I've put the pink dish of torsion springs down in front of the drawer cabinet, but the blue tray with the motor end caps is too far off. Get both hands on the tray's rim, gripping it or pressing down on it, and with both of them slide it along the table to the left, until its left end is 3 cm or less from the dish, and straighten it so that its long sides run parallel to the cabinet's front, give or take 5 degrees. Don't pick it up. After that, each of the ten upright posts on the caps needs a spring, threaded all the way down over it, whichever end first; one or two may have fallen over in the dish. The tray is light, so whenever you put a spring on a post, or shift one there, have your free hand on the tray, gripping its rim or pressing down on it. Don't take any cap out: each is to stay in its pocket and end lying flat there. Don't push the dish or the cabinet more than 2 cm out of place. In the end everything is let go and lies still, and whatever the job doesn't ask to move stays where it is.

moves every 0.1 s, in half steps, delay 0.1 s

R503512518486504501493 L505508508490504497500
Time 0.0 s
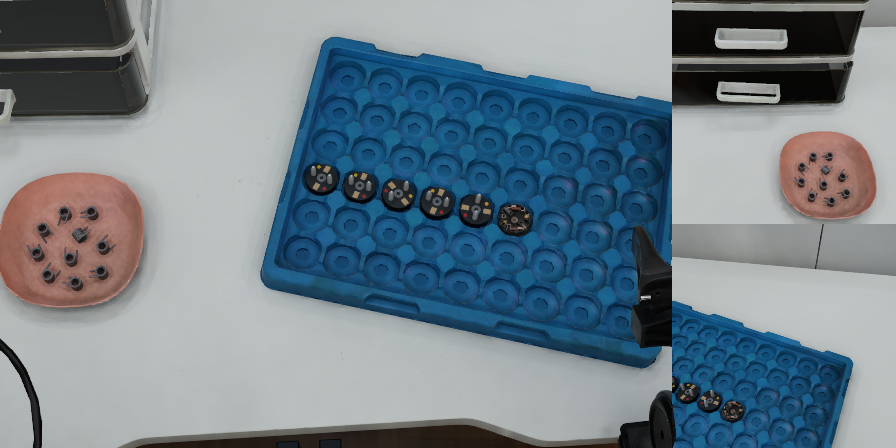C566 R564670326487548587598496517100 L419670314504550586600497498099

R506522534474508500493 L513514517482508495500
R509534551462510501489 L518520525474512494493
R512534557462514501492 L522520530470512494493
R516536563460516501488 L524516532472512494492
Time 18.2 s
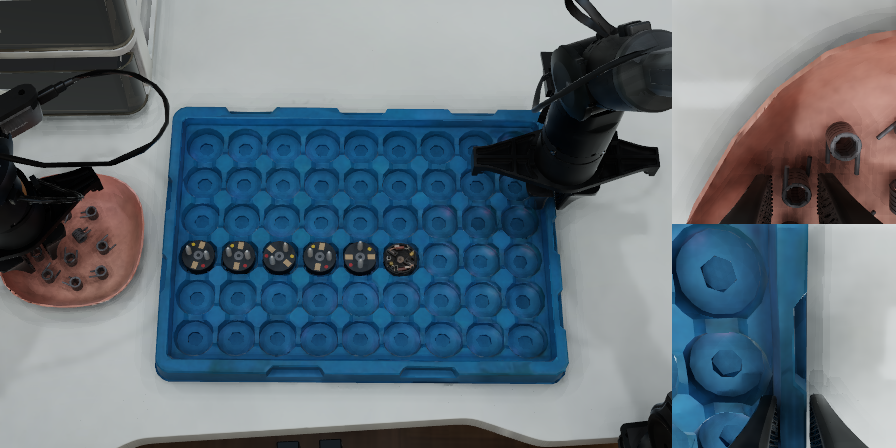C566 R550738362499600500600501499012 L428740347499600500582500557018

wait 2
L500500500500498500490
L502500500500498500490
hold
L500500500
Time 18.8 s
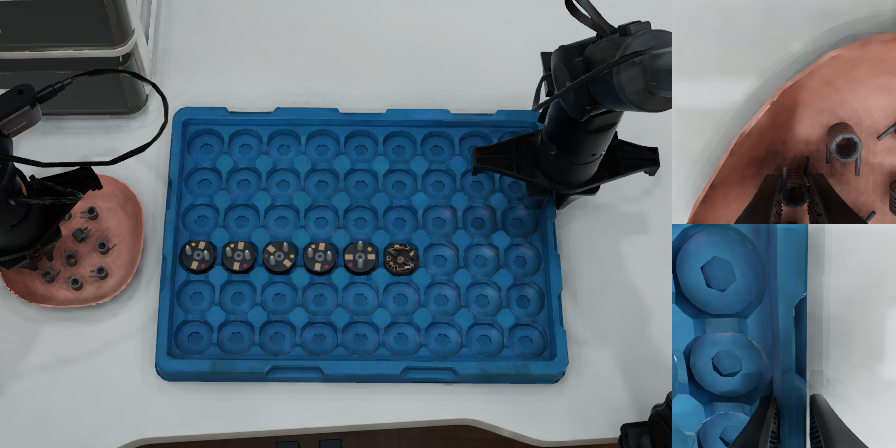C566 R550738362499600500600501499012 L428740347499600500582500558010

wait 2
L500486500
L502470500
R502502500 L514448501
R500502500 L526430504500498500500
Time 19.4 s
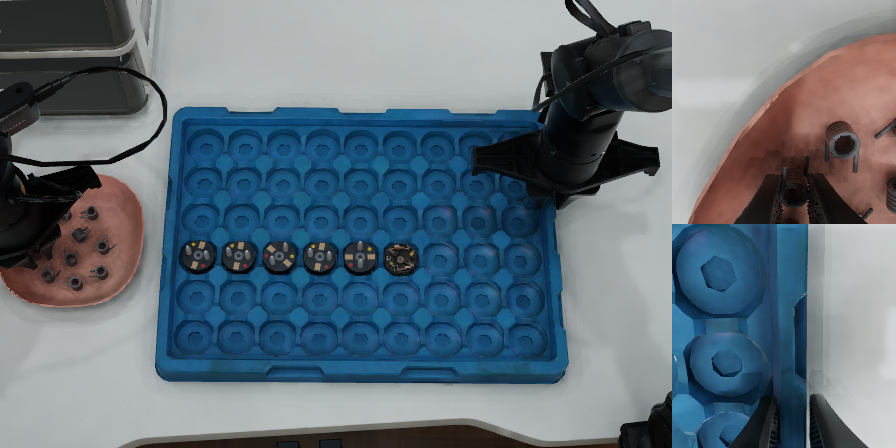C566 R550738362499600500600501499012 L428738347499600500582501558010

L552432506502492498500
L568440505502488498500
L580458503500484496500
L586472504500482496500
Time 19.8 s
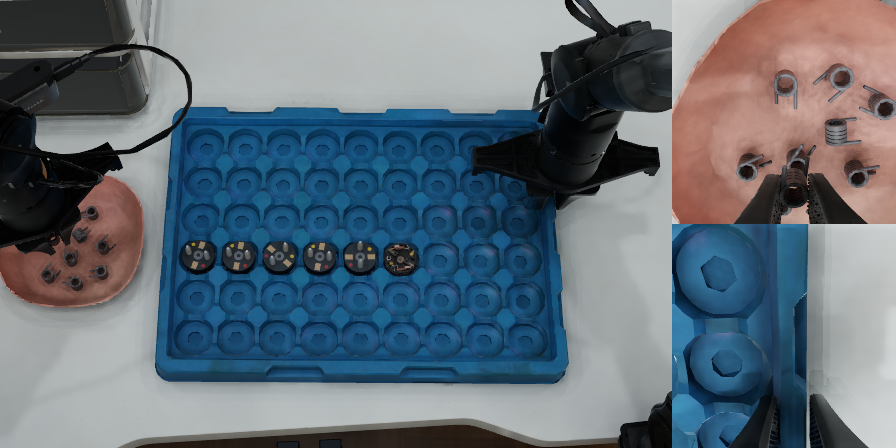C566 R550738362499600500600501499012 L436730348498600501581501559010

L590482504500482496500
L592490502498482498500
L590494502498482498500
L590492502498482498500
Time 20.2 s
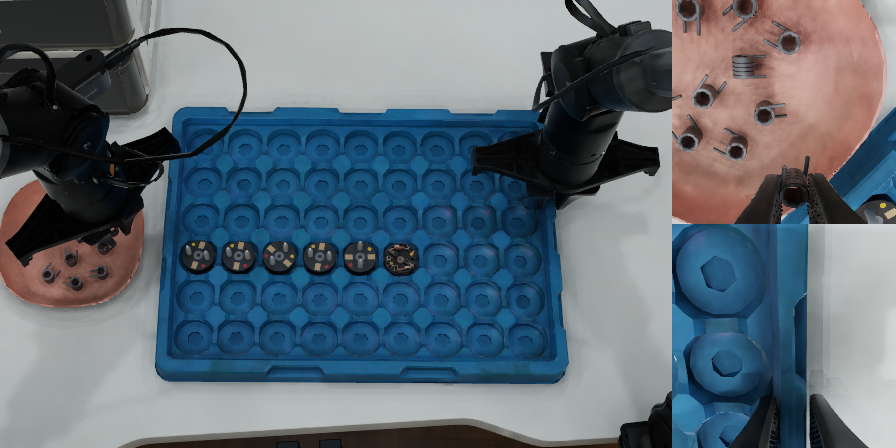C566 R550738362499600500600501499012 L450727349500600502576499565010

L590492504498482498500
L586492506498482500500
L560492504498488500500
L550492501498488500500
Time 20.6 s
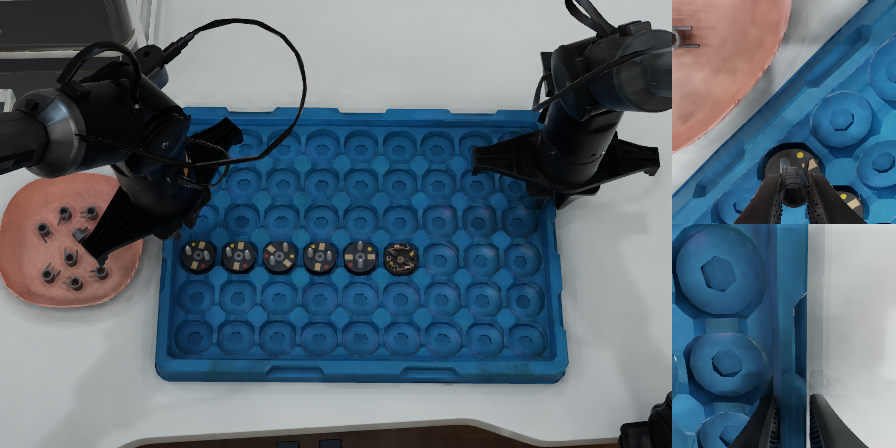C566 R550738362499600500600501499012 L464727350500600502570498572010

L546492501498490500500
L546494501498490500500
L542494501498492500500
L528494500498494500500
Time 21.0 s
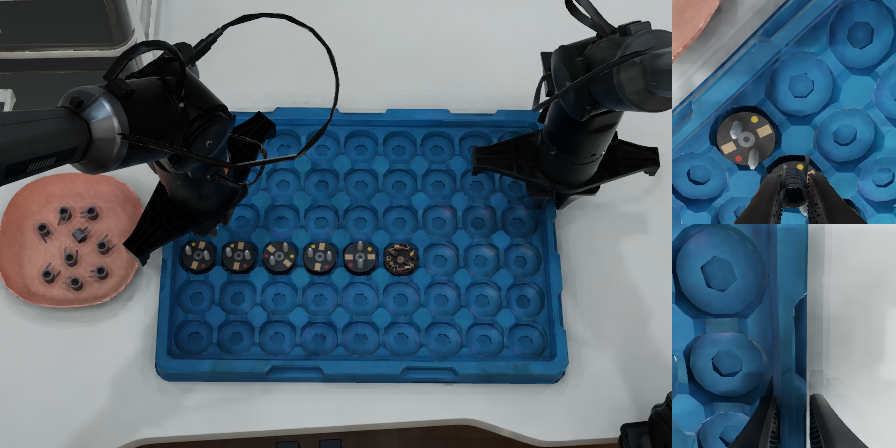C566 R550738362499600500600501499012 L471727351500600502566498575010

L520496495
L517498491
L519500489
L519500489
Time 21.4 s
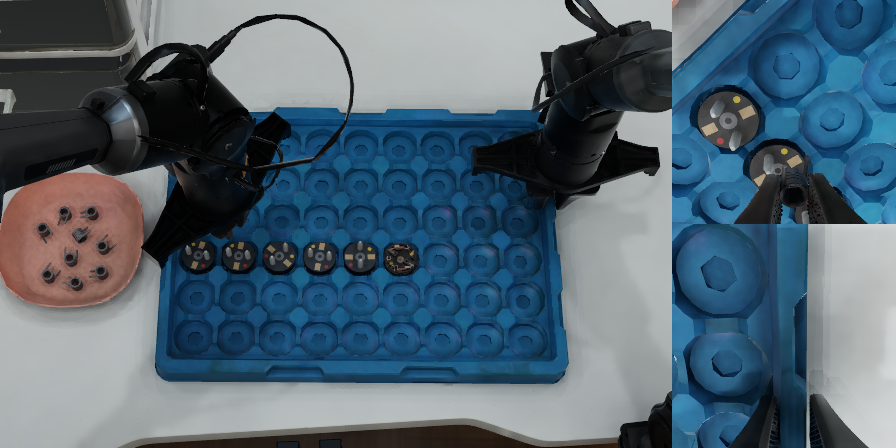C566 R550738362499600500600501499012 L474728350500600502565499576010

L519500491498496498500
L521500491
L518498495
L514496497
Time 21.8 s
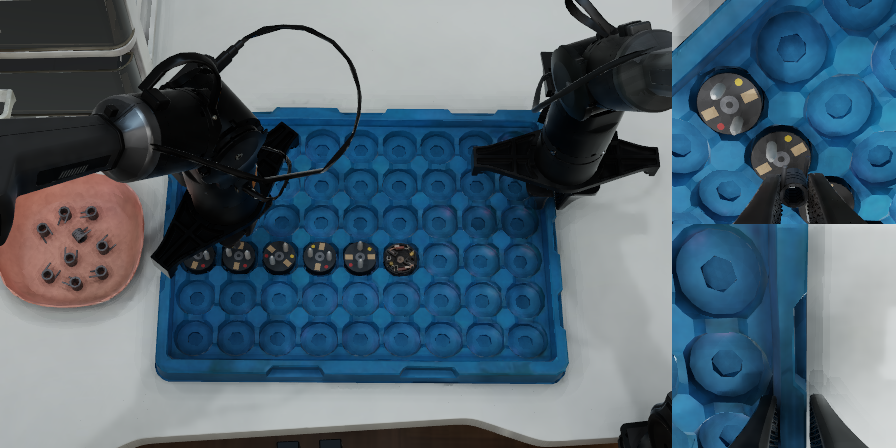C566 R550738362499600500600501499012 L476729349499600501564500576010

L510492499
L510492501
L510492501
L510492501
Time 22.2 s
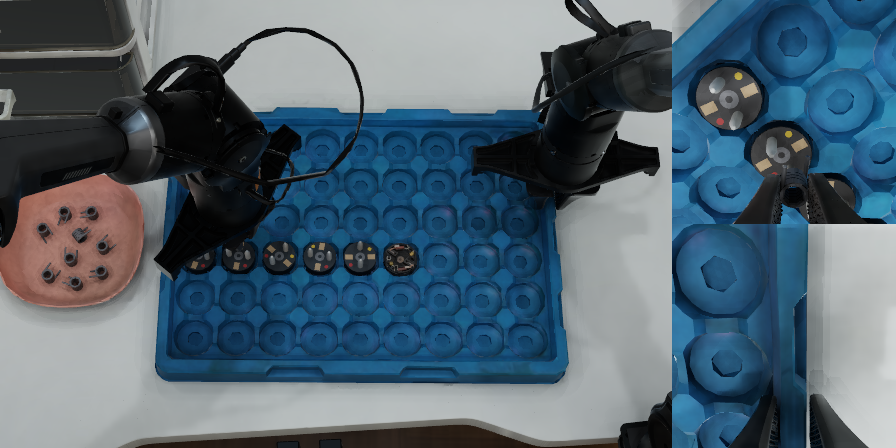C566 R550738362499600500600501499012 L476729348499600501564500577010

L506494498
L504496498
hold
hold
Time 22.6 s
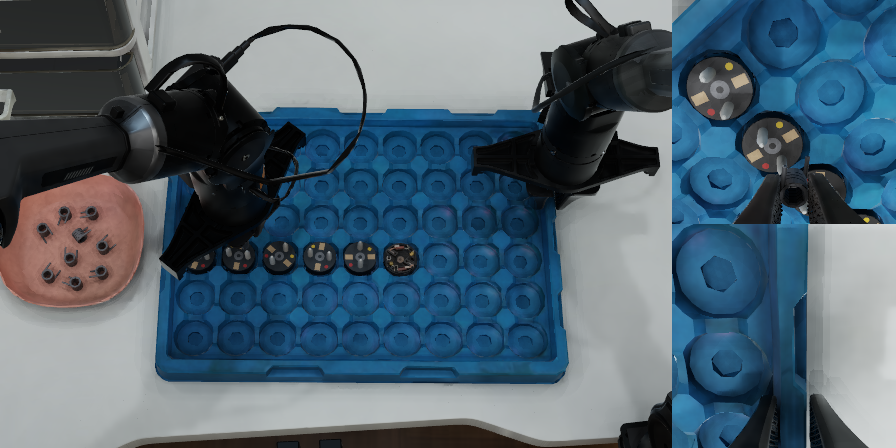C566 R550738362499600500600501499012 L478729349501600501564499577010

hold
L500504496
L503508492
L501508492
L501514490
L499518488
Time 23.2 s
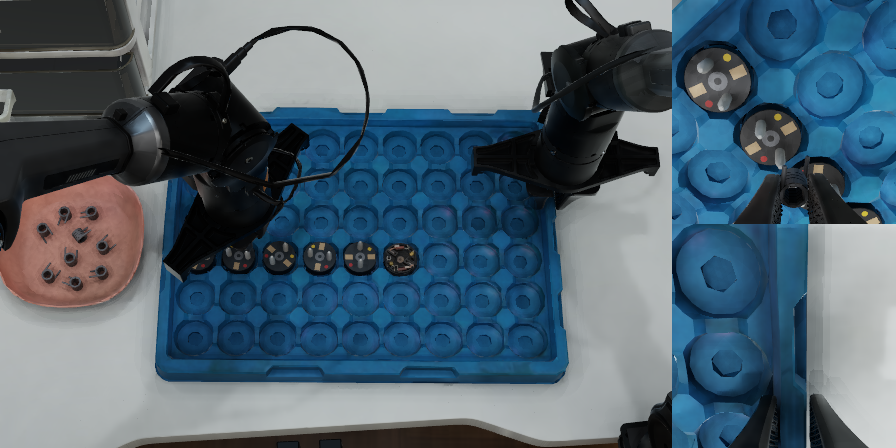C566 R550738362499600500600501499012 L479729348501600501564499577010

L499520488
L499522492
L498522494
L496518496
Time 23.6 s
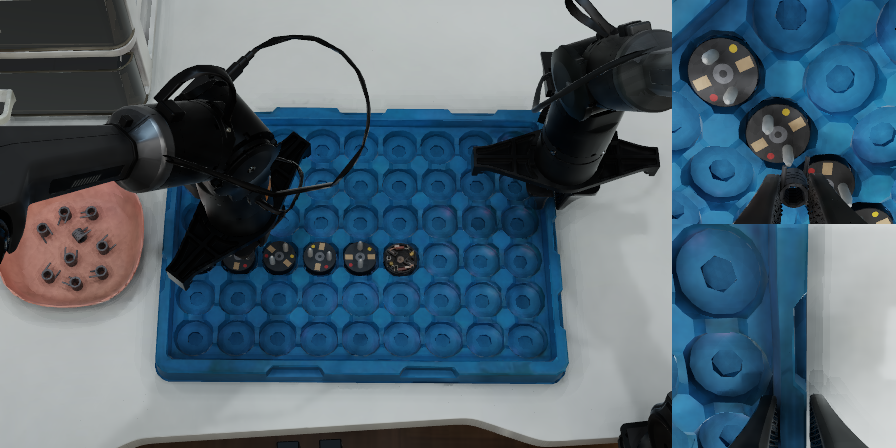C566 R550738362499600500600501499012 L479730347500600501563499577010

L496514496
L496510496
L496510496
L496510496
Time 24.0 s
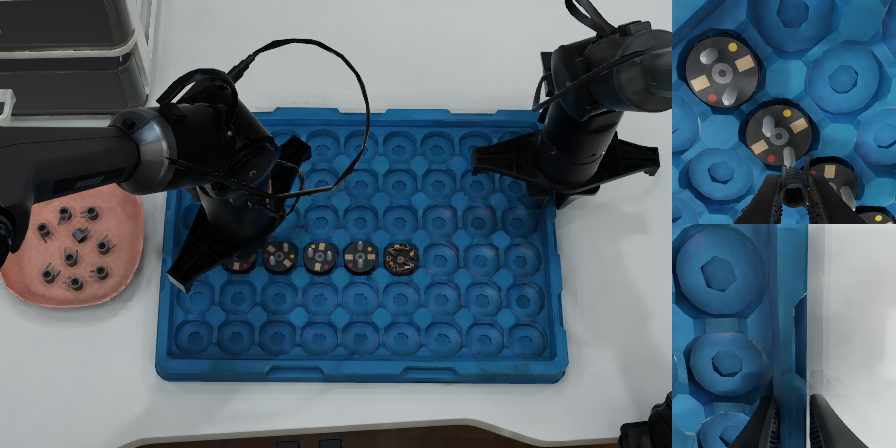C566 R550738362499600500600501499012 L479731346501600501563499577010

L496508498
L498504500
hold
hold
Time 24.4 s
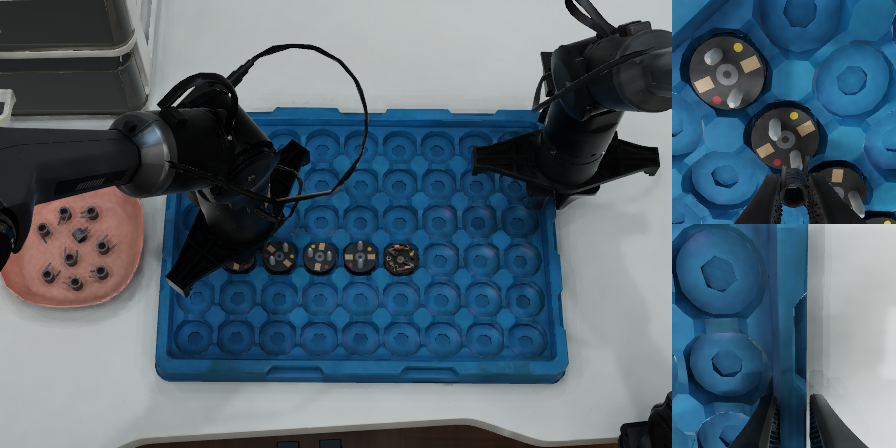C566 R550738362499600500600501499012 L479732346500600500563499577010

L500504500
L500506500
L498508502
L500506502
L500506502
L498508502
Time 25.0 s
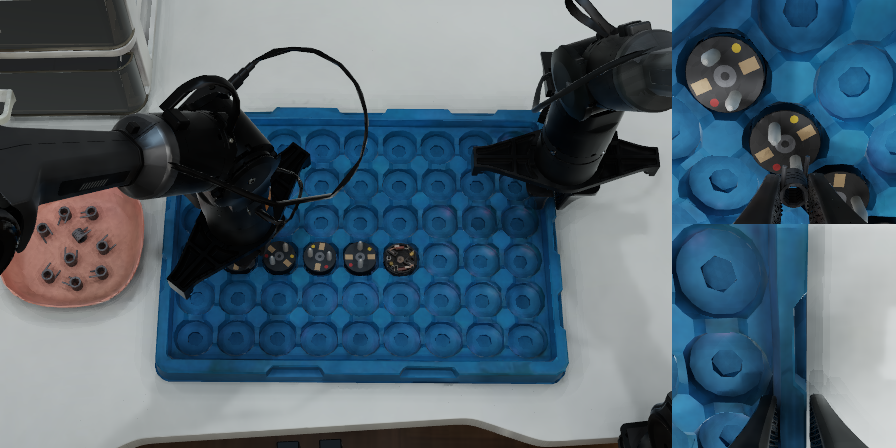C566 R550738362499600500600501499012 L479733346500600500563499577010

L498506502
hold
hold
hold
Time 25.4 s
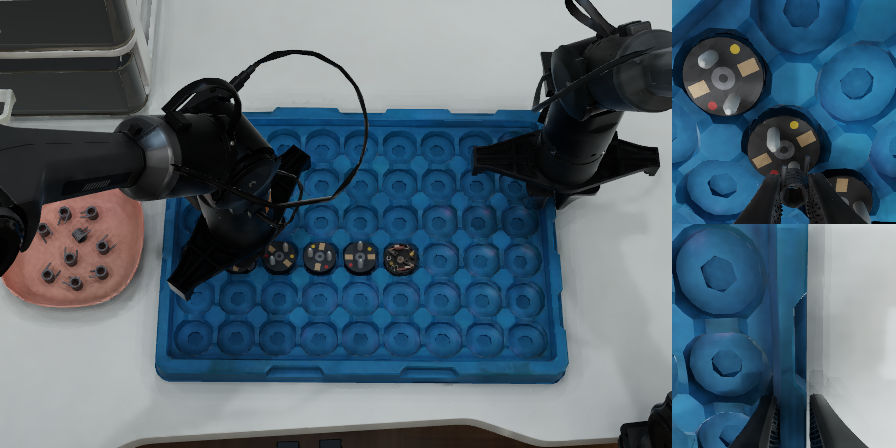C566 R550738362499600500600501499012 L479734346500600500564499577010

hold
L500502502
L500508502
L500510502
L500512502
L500508500500502500509
L498504500500502500509
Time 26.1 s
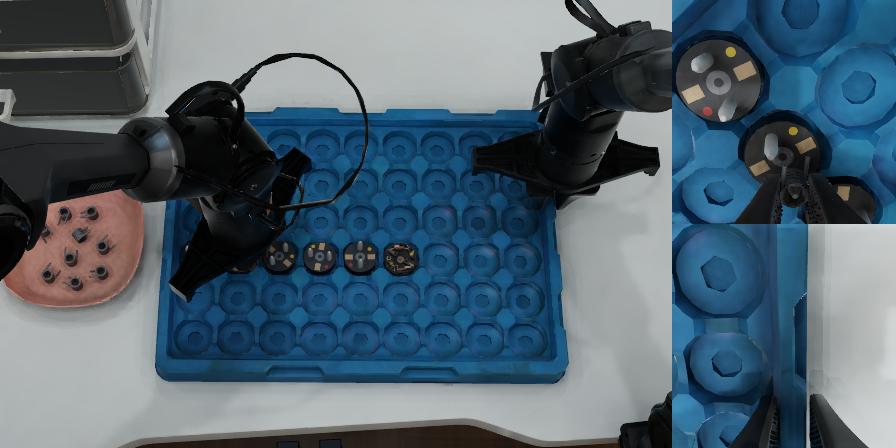C566 R550738362499600500600501499012 L479736346500600501564499577011

L498500502500500500506
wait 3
L500486500
L500472500
L481458507502510502500
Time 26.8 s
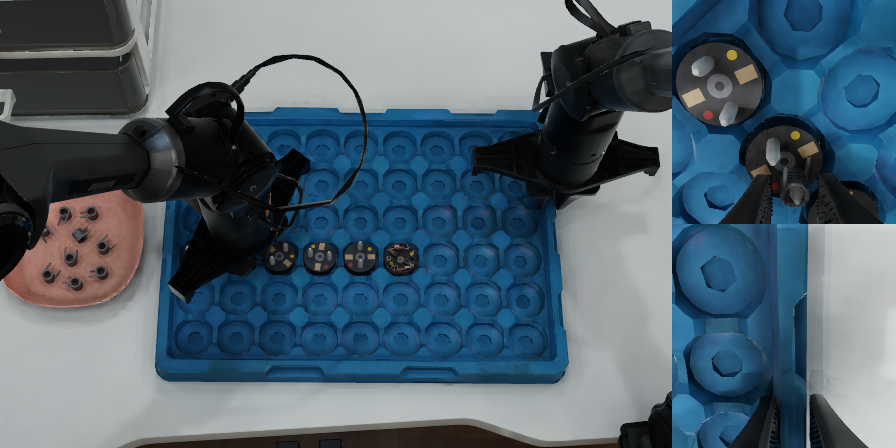C566 R550738362499600500600501499012 L478736346500600500564500577018

L463448514506520504500
L440458520508532507500
L424474521509538509500
L418486520509542511500
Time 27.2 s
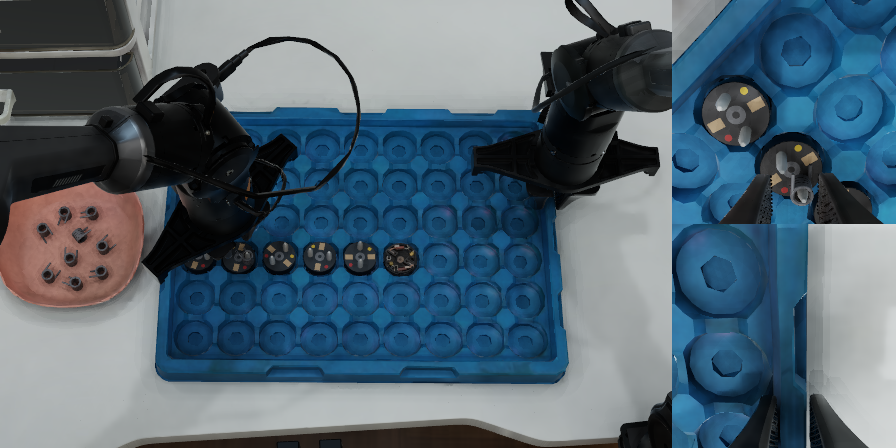C566 R550738362499600500600501499012 L473730348499600503571499570018

L420490523509542509500
L426490527512544507500
L428492529514544505500
L428492529514544505500
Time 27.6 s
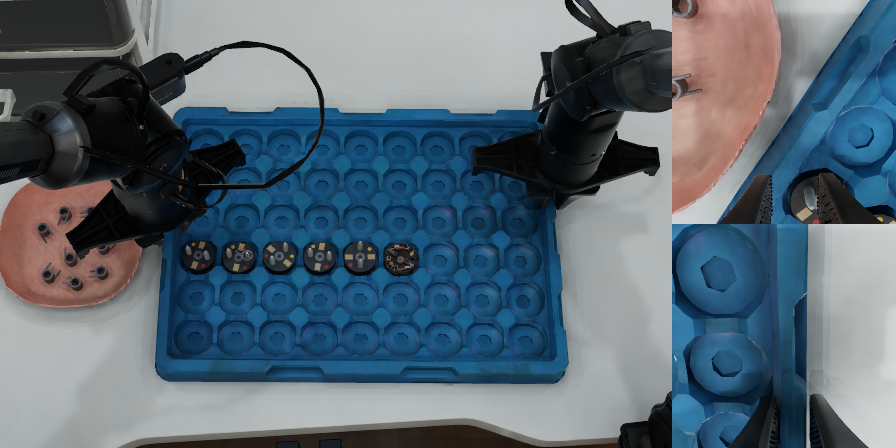C566 R550738362499600500600501499012 L460730351494600506583501555018

L428492529516542503500
L430490529516542503500
L436490528516540503500
L454490523512532503500
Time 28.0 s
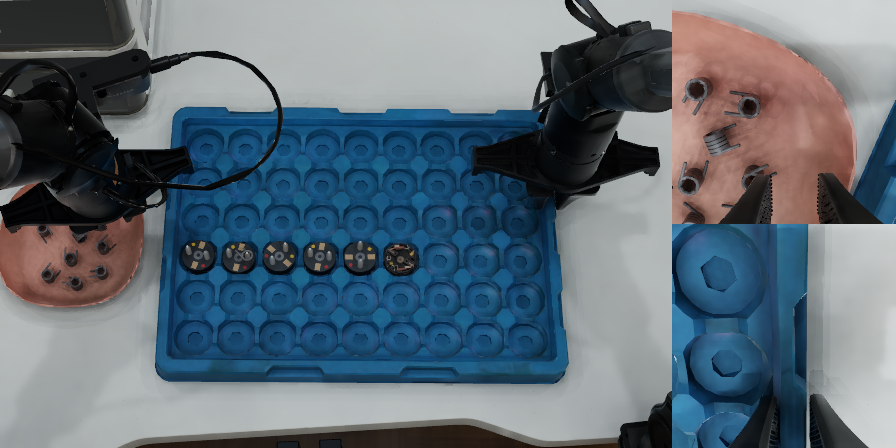C566 R550738362499600500600501499012 L446730355494599514594501533018

L463494519510526501500
L469496518508520501500
L471498514508518501500
L477498512508516501500
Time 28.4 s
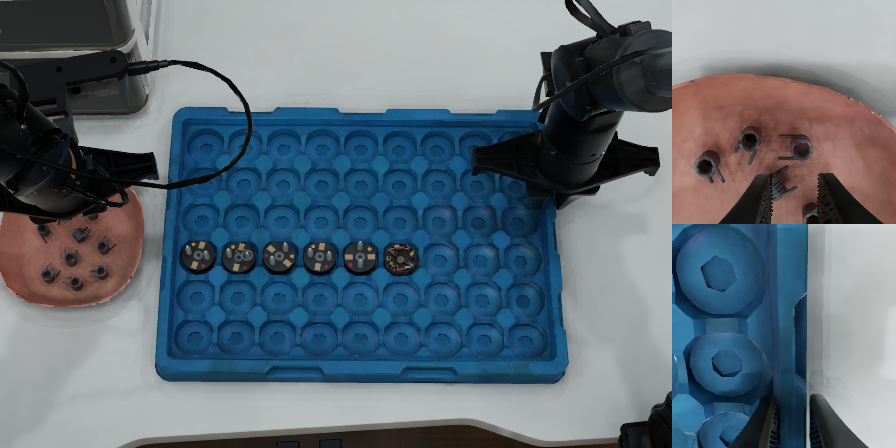C566 R550738362499600500600501499012 L439731357495598518598501520018

L483500511506510498500
L489502509506506498500
L491504507504504498500
L494508506
